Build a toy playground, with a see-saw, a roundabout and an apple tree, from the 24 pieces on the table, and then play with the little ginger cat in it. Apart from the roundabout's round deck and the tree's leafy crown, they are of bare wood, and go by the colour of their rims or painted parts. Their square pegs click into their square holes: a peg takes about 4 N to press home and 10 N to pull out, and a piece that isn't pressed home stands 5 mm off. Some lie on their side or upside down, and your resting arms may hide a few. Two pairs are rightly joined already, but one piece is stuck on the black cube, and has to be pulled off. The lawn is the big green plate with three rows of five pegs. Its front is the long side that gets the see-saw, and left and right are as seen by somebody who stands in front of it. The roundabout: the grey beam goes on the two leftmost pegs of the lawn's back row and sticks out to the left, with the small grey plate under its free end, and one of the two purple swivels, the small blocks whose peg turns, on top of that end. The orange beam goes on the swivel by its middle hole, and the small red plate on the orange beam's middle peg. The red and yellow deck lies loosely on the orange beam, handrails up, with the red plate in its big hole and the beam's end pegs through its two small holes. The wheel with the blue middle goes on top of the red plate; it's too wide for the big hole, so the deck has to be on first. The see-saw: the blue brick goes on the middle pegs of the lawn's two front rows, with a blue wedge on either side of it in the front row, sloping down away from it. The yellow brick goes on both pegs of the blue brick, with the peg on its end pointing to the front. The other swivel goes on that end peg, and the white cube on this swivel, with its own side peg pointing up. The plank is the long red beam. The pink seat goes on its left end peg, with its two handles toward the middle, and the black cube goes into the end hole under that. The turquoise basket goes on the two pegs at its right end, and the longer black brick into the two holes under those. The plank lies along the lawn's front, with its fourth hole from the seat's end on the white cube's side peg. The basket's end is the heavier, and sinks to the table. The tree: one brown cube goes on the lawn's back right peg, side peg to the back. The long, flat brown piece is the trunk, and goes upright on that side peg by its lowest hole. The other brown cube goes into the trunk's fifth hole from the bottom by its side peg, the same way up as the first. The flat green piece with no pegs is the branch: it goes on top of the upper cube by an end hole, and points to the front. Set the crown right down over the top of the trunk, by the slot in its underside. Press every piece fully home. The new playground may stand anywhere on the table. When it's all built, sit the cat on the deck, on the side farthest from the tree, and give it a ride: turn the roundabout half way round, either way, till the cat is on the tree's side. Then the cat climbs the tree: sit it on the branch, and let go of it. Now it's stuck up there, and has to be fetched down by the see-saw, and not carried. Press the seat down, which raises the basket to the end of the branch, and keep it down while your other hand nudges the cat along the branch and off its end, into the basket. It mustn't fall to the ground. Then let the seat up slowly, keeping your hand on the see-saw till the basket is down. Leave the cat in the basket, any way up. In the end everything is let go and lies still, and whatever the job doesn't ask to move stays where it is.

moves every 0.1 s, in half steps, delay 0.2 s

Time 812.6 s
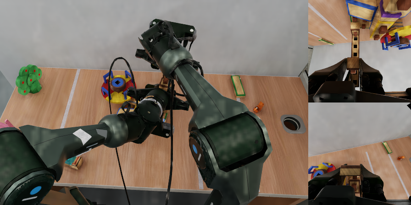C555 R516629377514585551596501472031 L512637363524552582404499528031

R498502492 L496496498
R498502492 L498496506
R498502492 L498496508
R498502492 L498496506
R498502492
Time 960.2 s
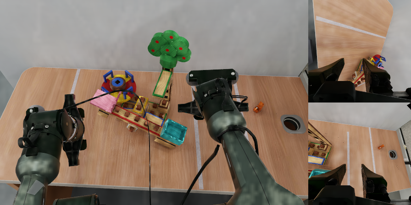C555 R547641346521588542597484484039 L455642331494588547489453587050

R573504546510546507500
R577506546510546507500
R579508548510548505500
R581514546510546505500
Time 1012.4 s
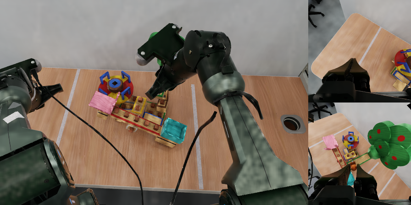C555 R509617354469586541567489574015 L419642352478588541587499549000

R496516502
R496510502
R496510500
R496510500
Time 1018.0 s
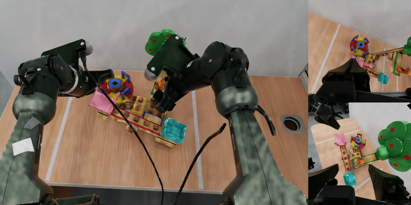C555 R509619348454580538551489585079 L463627355514583554595473517000

R495492490504492504500 L512510501
R495494488504492504500 L510514501
R495494488504492506500 L510516501502502496500
R495494488504492506500 L510514501
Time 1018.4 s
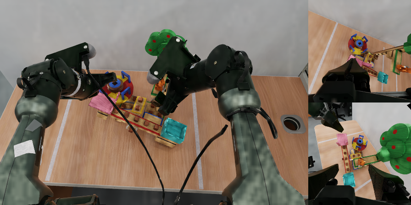C555 R509620348451578538548488587079 L464629354515583554595473516000

R495492490502494504500 L508506502
R495490490 L506500502
R496490492 L504498504
R496490492 L504498504
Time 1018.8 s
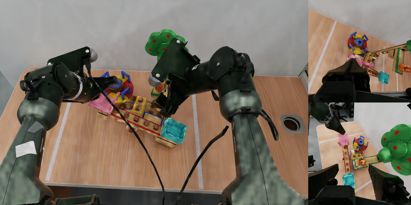C555 R509620347449578537545487588079 L465631354516583554595472515000

R498492494 L504498504
R498494496 L504498502
R500496500
hold
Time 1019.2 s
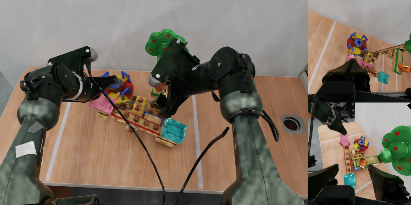C555 R509619347448577537545488589079 L465631354517582555595471515000

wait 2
L498512500
L494524502
L492528502
L490526505
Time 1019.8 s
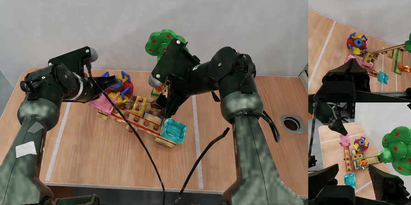C555 R509619346448577537545488589079 L466632354517582555595471514000

L484528507
L478530507
L474534507
L474534507
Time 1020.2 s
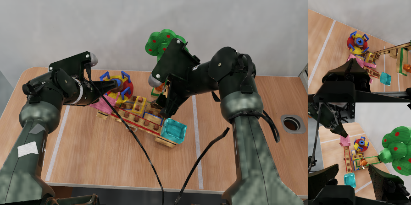C555 R509619346448577537545488589079 L464636355517581556595471514000

L476536507
L476538505
L478538505
L480540505
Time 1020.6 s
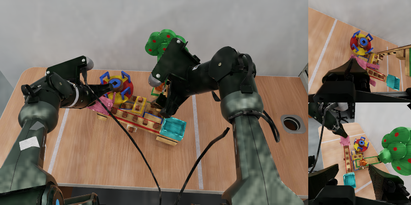C555 R509619347448577537545487589079 L460640356518581556595470513000

L480540503
L482540503
L482540501
L484542501
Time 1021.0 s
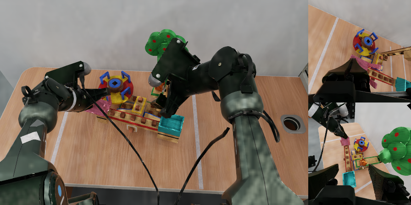C555 R509619347448577537545487589079 L458645357518581556595470513000

L486542501
L486542501
L488540499
L490536499
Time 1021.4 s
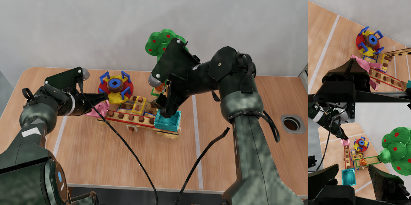C555 R509619347448577537545487589079 L456651357518581556595470513000

L492532498
L494528498
L494528496
L496526496
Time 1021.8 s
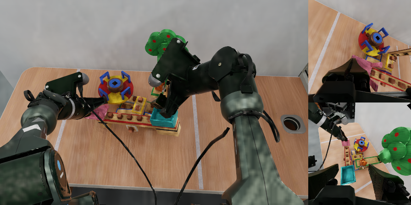C555 R509619347448577537545487589079 L455655357518581556595470513000

L496526496
L498526496
L498528496
L498528496
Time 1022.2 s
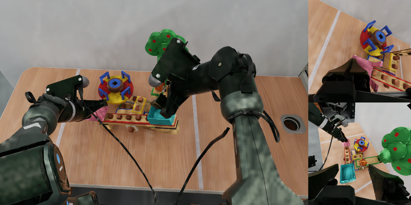C555 R509619347448577537545487589079 L454658357518581556595470513000

L498522496
L498514496
L500510496
L500508496
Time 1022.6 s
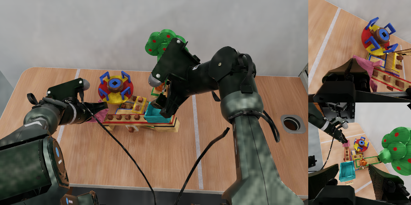C555 R509619347448577537545487589079 L454660357517581557595470513000

L500508496
L500510496
L500508496
L502506496
L502502498
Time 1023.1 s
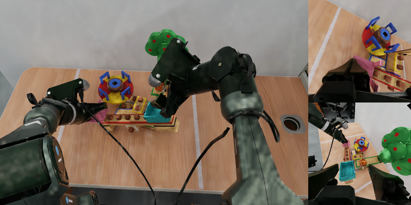C555 R509619347448577537545487589079 L454661357517581556595470514000

hold
hold
R493508512 L502502500
R487518525502500502500 L502504500
R481524529 L500506500
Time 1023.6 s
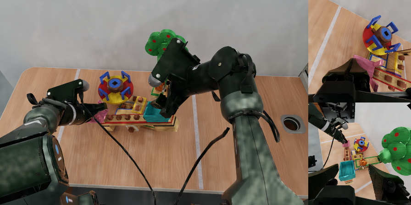C555 R509619347448577537545488589079 L454661357517581556594470514000

R479528525 L500508498
R477534517 L500506500
R479536513
R482528503
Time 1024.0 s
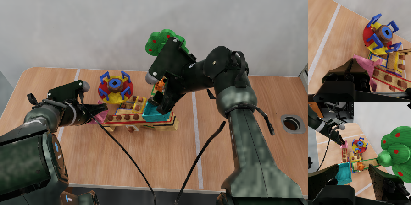C555 R506622351447576538545487588079 L454662357518581555594470513000

R486520493
R487512475
R486508463
R490504468
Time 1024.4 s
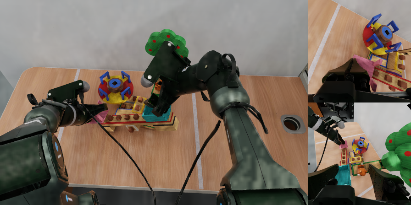C555 R504626351447576537544487589079 L454662357518581556594470513000

R492504470
R494506470
R494506468
R497506476
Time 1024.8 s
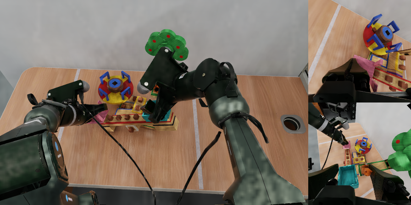C555 R502626346446576538545488589079 L454662357518581556594470514000

R499506480
R499506482
R499506480
R499506478
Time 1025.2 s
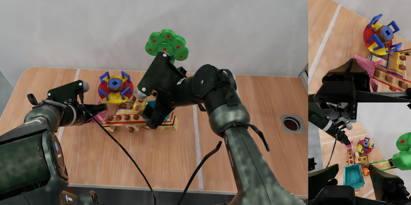C555 R501626343446576537545488589079 L454662357518581556594470514000

R499506478
R499506484
R501506490
R504506496
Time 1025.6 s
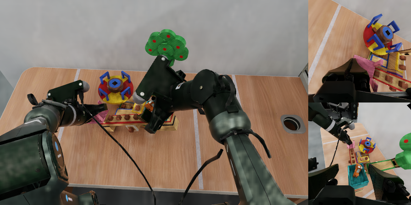C555 R500626340446576537544488589079 L454662357518581556594470514000

R504506496
R504506496
R504506496
R502504498
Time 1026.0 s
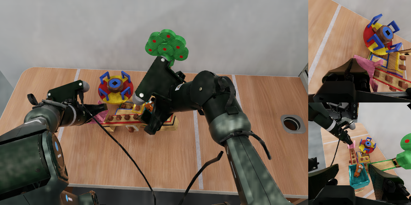C555 R500626340447576538545488589079 L454662357518581556594470514000

hold
hold
hold
hold
